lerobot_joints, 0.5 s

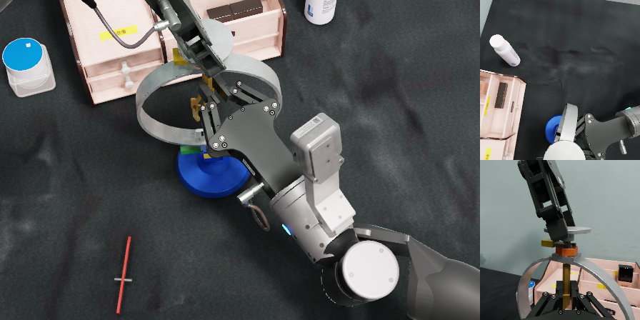R joints 34 28 -78 -84 32 -32 -39, 517 30 193, 87 45 20, 46 -89 0, 10. L joints -109 23 108 -72 -59 47 -54, 520 35 273, 9 -32 -94, -97 -24 -2, 55. Camera 95 78 860, 44 -8 -89, -19 -98 0
{"right_j1.pos": 33.5, "right_j2.pos": 28.4, "right_j3.pos": -77.6, "right_j4.pos": -83.6, "right_j5.pos": 32.0, "right_j6.pos": -31.9, "right_j7.pos": -38.8, "right_grip.pos": 14, "left_j1.pos": -109.1, "left_j2.pos": 23.4, "left_j3.pos": 108.0, "left_j4.pos": -71.9, "left_j5.pos": -58.8, "left_j6.pos": 47.1, "left_j7.pos": -53.7, "left_grip.pos": 77}

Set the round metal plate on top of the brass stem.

{"right_j1.pos": 33.5, "right_j2.pos": 28.4, "right_j3.pos": -77.6, "right_j4.pos": -83.6, "right_j5.pos": 31.9, "right_j6.pos": -31.9, "right_j7.pos": -38.9, "right_grip.pos": 0, "left_j1.pos": -108.9, "left_j2.pos": 23.4, "left_j3.pos": 108.0, "left_j4.pos": -72.1, "left_j5.pos": -58.8, "left_j6.pos": 46.9, "left_j7.pos": -53.3, "left_grip.pos": 94}
